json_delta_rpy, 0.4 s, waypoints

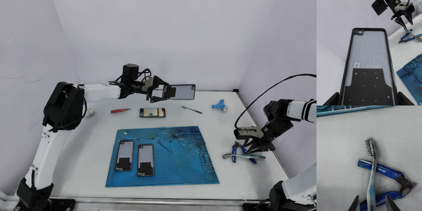R 231 -384 75, -1 37 -93, 100 -2 -1, 33. L 444 -25 218, -2 -99 -16, -80 11 -60, 74. Camera -168 5 656, 76 1 -65, 2 -100 1

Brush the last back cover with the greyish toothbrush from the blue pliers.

{"right": {"position": {"x": -0.9, "y": -0.6, "z": -0.5}, "rotation": {"roll": -0.4, "pitch": 0.2, "yaw": 0.3}, "grip": 0.34}, "left": {"position": {"x": 2.8, "y": 31.0, "z": 94.7}, "rotation": {"roll": -14.6, "pitch": -11.4, "yaw": 5.8}, "grip": 0.67}}
